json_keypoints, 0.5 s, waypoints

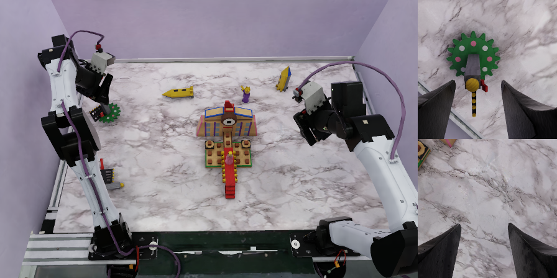R 294 -251 206, 62 26 -74, 58 -79 21, 55. L 478 415 117, 34 -31 -89, -58 -82 7, 53. Camera -166 52 944, 50 -1 -87, -1 -100 0
{"right": {"points": [220.3, -282.1, 295.4, 272.7, -221.6, 198.4, 316.2, -281.3, 213.9]}, "left": {"points": [437.4, 452.5, 223.8, 457.3, 385.3, 119.8, 499.4, 444.9, 115.0]}}

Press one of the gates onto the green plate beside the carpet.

{"right": {"points": [220.5, -282.3, 295.6, 272.6, -221.3, 198.5, 316.5, -281.5, 214.2]}, "left": {"points": [435.7, 452.6, 190.6, 461.5, 388.7, 85.8, 503.9, 447.8, 85.5]}}
